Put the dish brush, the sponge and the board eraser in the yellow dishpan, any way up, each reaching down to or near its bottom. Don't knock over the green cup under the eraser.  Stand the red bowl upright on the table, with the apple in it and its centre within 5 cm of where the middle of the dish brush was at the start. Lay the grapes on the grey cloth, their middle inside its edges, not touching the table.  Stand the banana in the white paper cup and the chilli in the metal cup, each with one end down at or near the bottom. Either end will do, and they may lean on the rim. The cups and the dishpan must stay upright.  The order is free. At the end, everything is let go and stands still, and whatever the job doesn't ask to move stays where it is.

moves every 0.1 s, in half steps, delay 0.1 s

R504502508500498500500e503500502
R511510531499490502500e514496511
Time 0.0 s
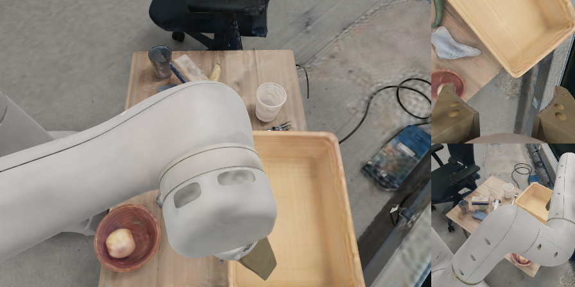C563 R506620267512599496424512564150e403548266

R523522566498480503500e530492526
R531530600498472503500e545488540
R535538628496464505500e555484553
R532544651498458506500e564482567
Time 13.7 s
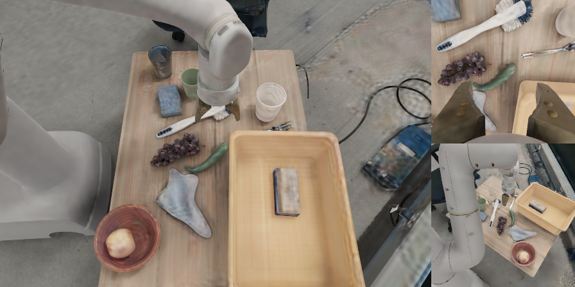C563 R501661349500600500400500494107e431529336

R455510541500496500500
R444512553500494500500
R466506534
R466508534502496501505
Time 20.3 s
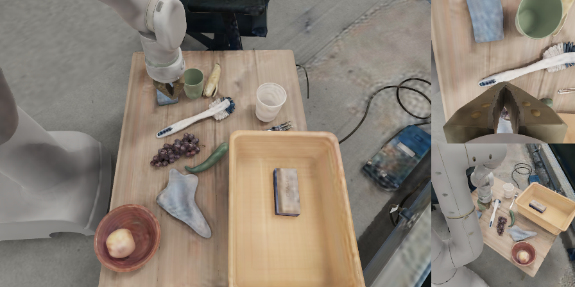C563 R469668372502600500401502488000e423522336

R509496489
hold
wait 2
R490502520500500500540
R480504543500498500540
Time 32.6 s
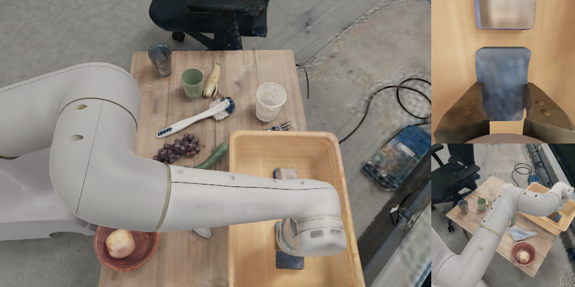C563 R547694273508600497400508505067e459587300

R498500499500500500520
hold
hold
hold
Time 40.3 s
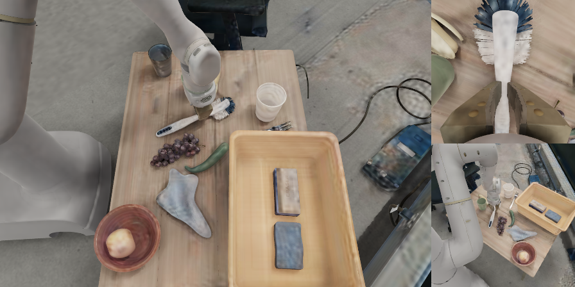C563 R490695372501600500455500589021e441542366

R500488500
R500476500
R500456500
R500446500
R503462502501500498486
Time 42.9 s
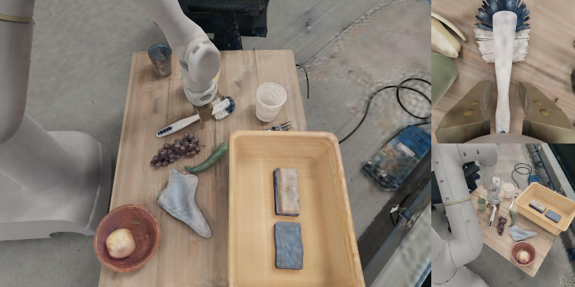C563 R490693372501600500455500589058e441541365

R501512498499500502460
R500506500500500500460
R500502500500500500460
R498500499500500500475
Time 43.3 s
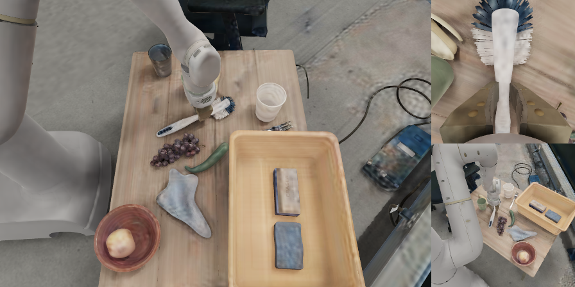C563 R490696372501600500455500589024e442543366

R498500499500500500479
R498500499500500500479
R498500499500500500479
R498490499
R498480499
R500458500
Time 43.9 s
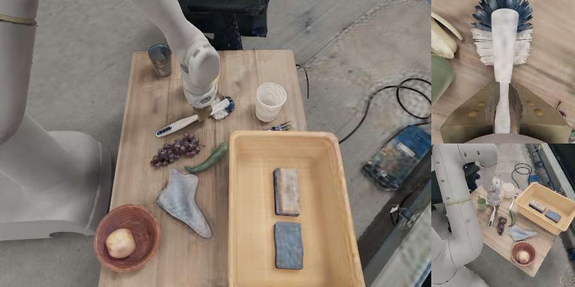C563 R489695372501600500455500589023e441542366

R502444501
R503460502
R502484504
hold
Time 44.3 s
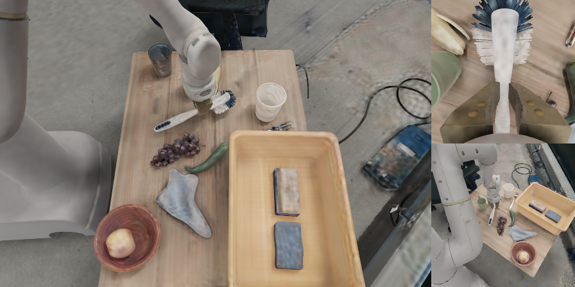C563 R490687372501600500455500589023e437537363

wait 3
R505474491500496500490
R508450486500494500490
R522426471503488500490
R531412460503482500490
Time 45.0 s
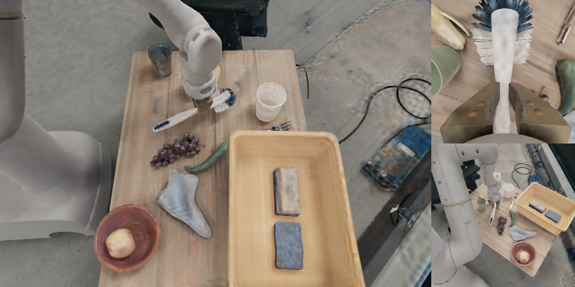C563 R490681370500600499451500587023e435534358

R542412436501476498490
R547420425501472498490
R549432417501470498490
R552438413502470497490
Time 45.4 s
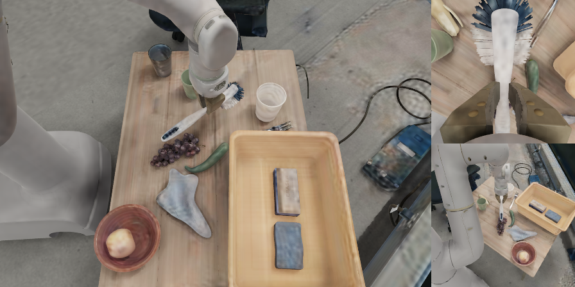C563 R497665358499600499434500575023e431529344

R547460420501474498490
R541480428501476498490
R533492434500478500490
R533496432502478501490
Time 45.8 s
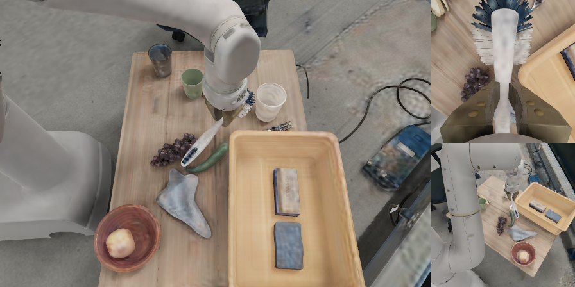C563 R506657343501600500420500560023e431529333

R535500431502476501490
R534504430500478500490
R534506433500478500490
R534506433500476500490
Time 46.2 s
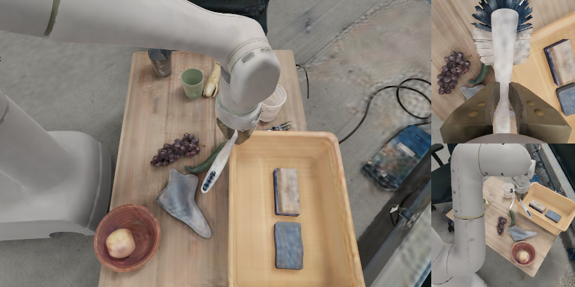C563 R513656330501600501410500544023e434533326

R533506432500476500490
R534508430499476502490
R534510430499476502490
R532512436500480500490
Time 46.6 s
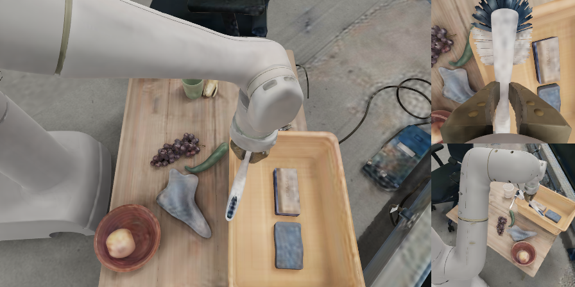C563 R519656319500600500404500528023e438538321

R527530442500482500490
R525548448500482500490
R516550459500486503490
R512558471502492501490
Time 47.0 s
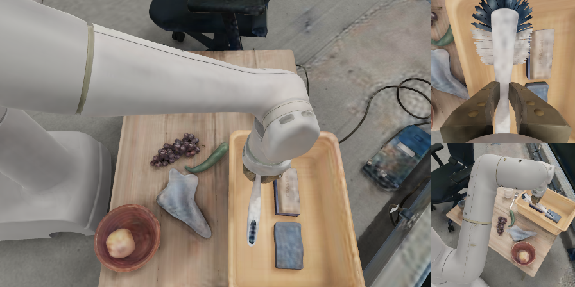C563 R525662307500600500401500512023e443546316

R509570479500494500490
R507578480499494502490
R504550488
R502552491502498501490
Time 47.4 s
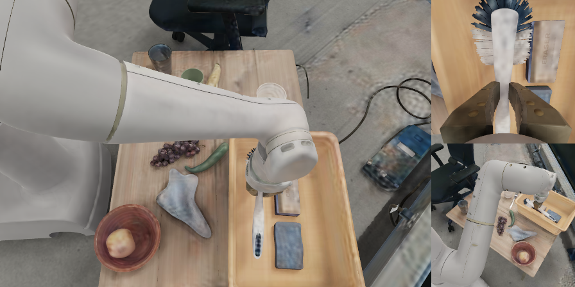C563 R527674303500600500400500507023e449554314

R505556494
R499560494500498500490
R501548496
R498534496
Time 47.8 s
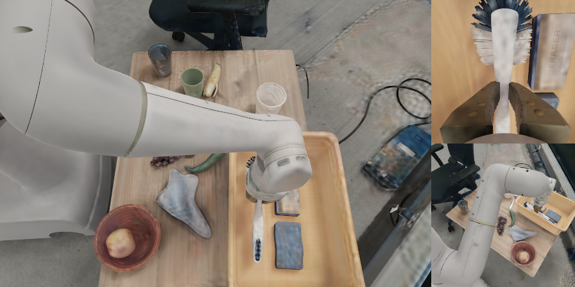C563 R528684301501600500400501506023e452559313

R500528497
R500524500
R500524500
R500520500
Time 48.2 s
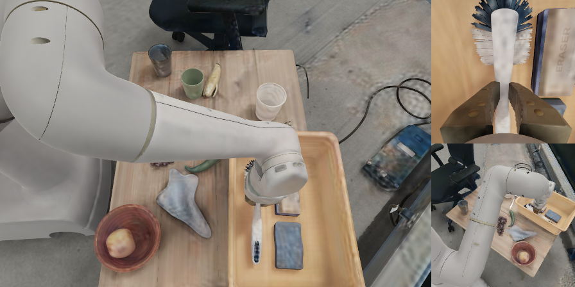C563 R528689301500600500400500506023e454562313

R500516500
R502514501
R502516501
R500516500
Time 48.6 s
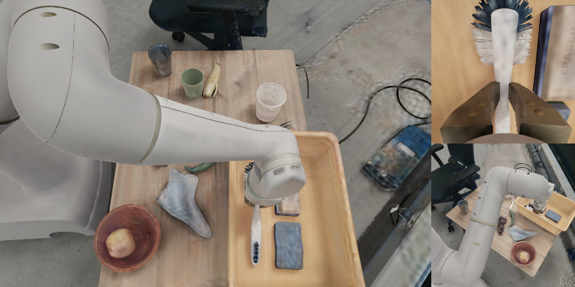C563 R528692301500600500400500506023e454564314

R500512500
R500506500502498501520
R502502501502498501520
R500502500500500500516
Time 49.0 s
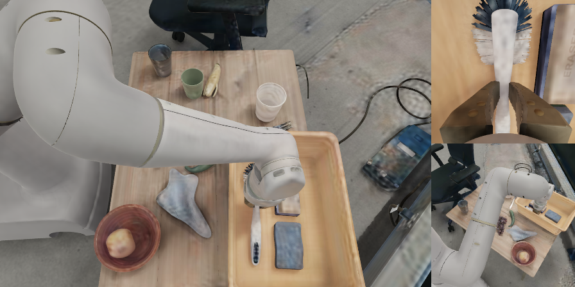C563 R528693301500600500400500505032e455565313

hold
hold
hold
hold
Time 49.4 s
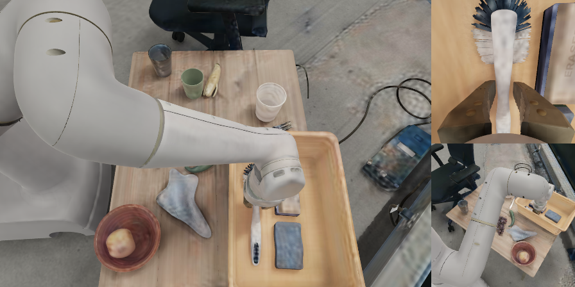C563 R528694301500600500400500505041e455565313

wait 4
R499476502
R499450502
R504412501
R504390498
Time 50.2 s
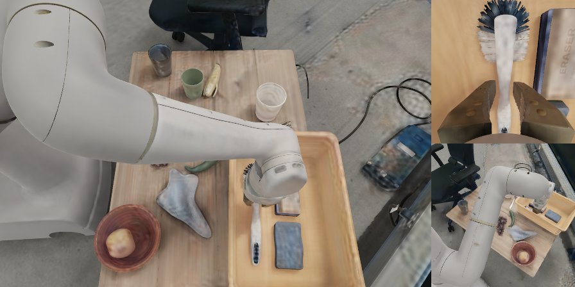C563 R527688301499600500400499505041e453561313

R504382501
R502384504501502498500
R487408520501512498500
R474432533500520497500
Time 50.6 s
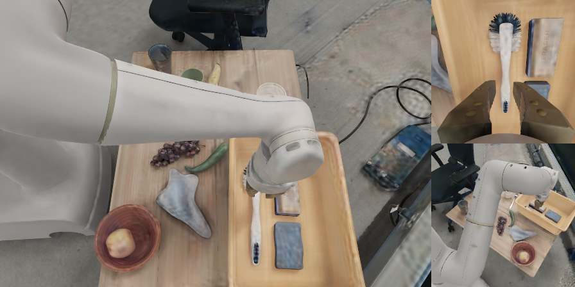C563 R526667301499600500400499508041e446550313

R459464547501524498500
R454482553501528498500
R459492544501522498500
R460492545501520498514
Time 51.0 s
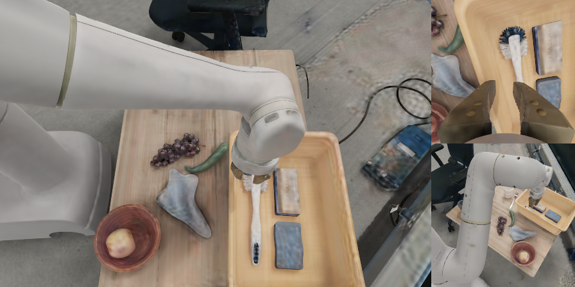C563 R518661310500600500404500526041e439541317

R453492547500526500514
R459492544500522500508
R460494545501522498524
R452496549500528500524
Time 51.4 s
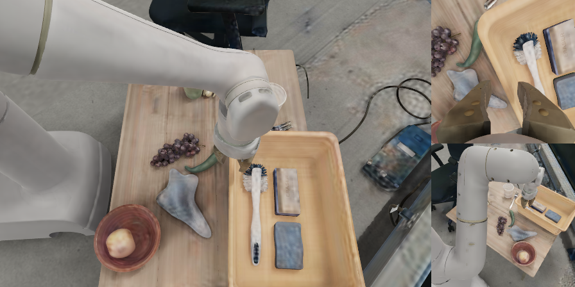C563 R510661317500600500409500541054e434535320

R459494544500522500513
R461494548501520498520
R452498549501526498519
R459498544500522500510
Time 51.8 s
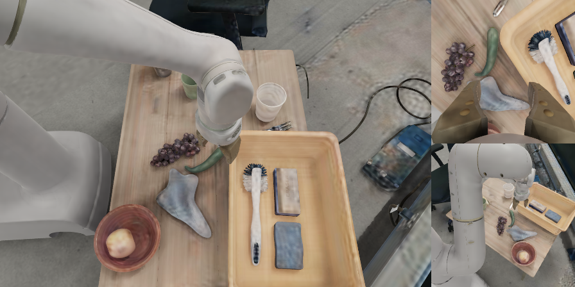C563 R500661326500600500420500560090e429529324

R461510543500520500506
R457522545500524500505
R457524543500522500500
R463530542500520500500
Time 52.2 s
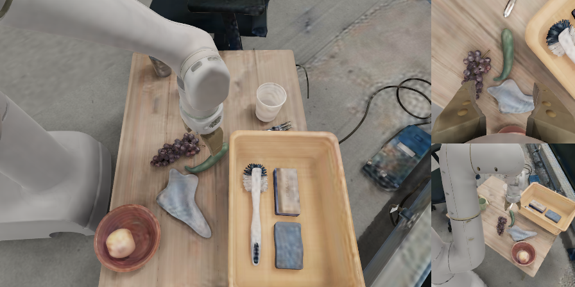C563 R492664335500600500432500573099e426526328

R466534537500518500500
R468532531500514500500
R473526525500512500500
R481518518502508501500
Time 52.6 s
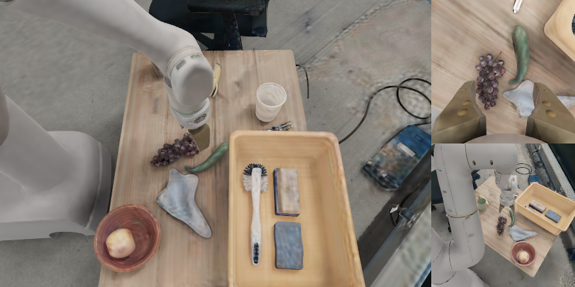C563 R485670341501600500442500582099e426525333

R486516515502506501500
R489516511499506502500e505502526
R487514510499506502500e505502529
R490510510
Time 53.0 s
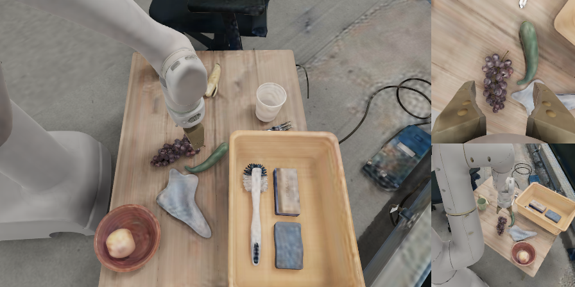C563 R483673344500600501446500584099e427526337

R492508507500504500500
R492508507
R492510507500504500500
R492510507
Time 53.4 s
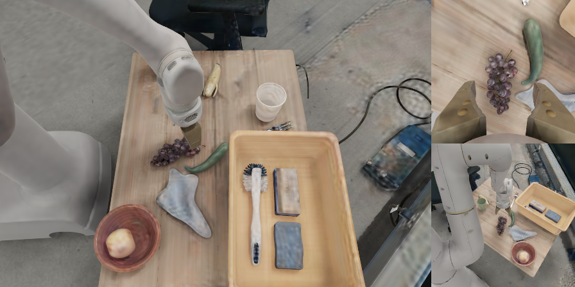C563 R481675345501600501448500586099e427526340

R494506505499502502500
R496502502
hold
hold
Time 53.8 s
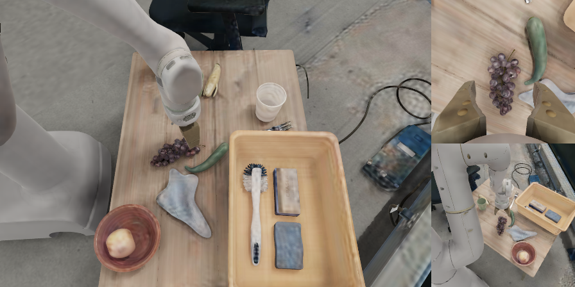C563 R480676346500600500450500586099e428526341

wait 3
R500522500
R500544500
R498564499
R498574499
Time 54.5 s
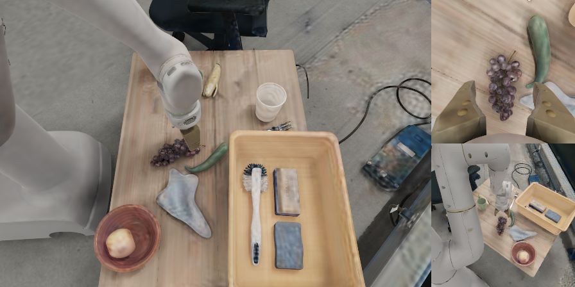C563 R480682346501600500450500587099e431529344

R497550498
R496540495
R501542498
R498540499
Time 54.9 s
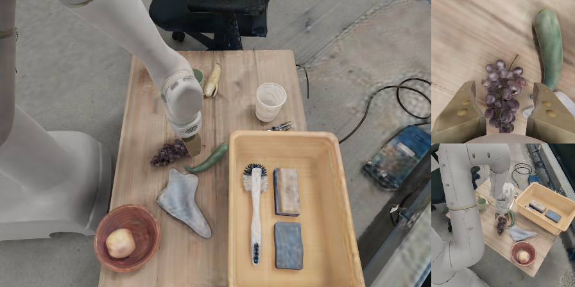C563 R480692346500600500450500587099e438535348

R497530498
R500516500500500500460
R499506502501500498460
R500500503501500498460
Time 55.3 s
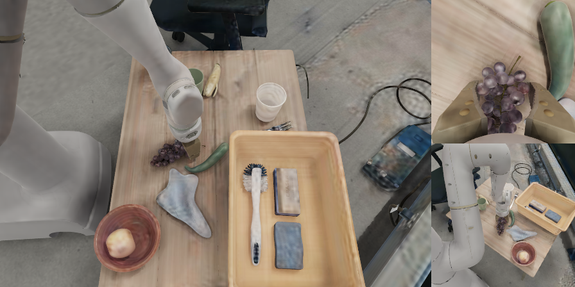C563 R480697346500600500450500587087e442539350

R499500502500500500460
R499500502500500500460
R500500503500500500460
R500488500
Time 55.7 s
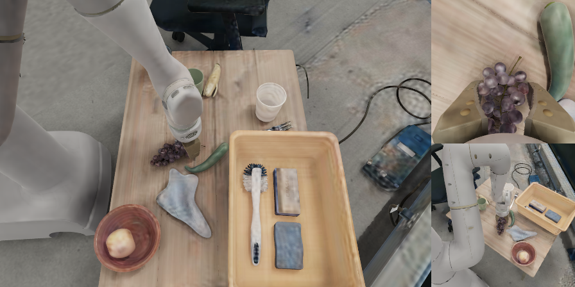C563 R480697346501600500450500587081e441539350

R500476500
R502456501501500498460
R502446504501500498460
R504462505501500498460
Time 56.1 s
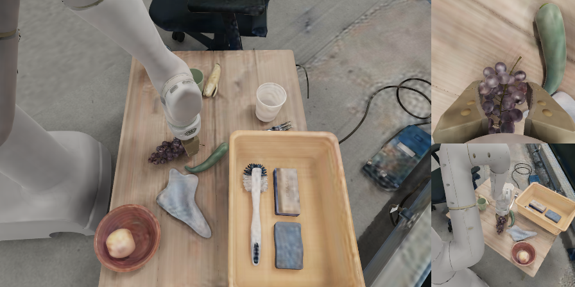C563 R480691345500600500451500587078e439536348

R504486505501500498460
hold
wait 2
R499490494500492500490
R500482487500484500490
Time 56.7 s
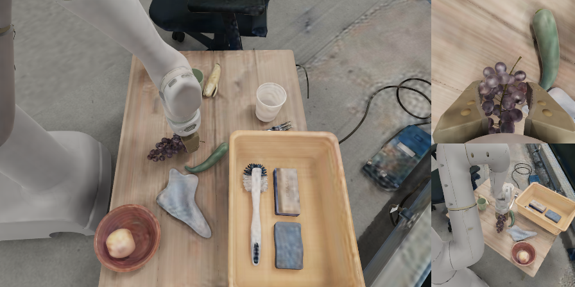C563 R480688346500600500450500586078e436533346

R500480480500474500490
R498484476500468500490
R500492474503464500490
R499496472503464500490
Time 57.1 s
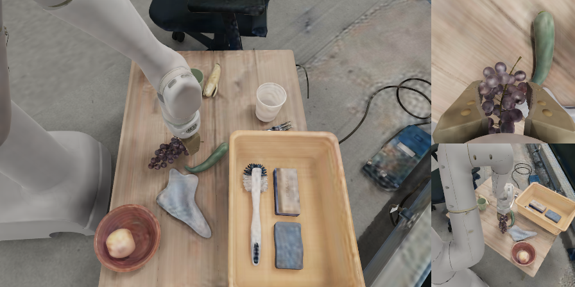C563 R479685342500600500433501574078e434531340

R497498468500466500490
R496498469500464500490
R498498473501464498460
R498498470501466498460
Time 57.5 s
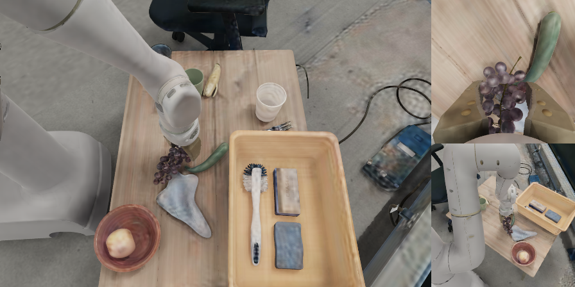C563 R478685336500600500415500553076e433531332

R498498470502464501460
R498498470502464501490
R499498469500466500490
R497500468500464500490
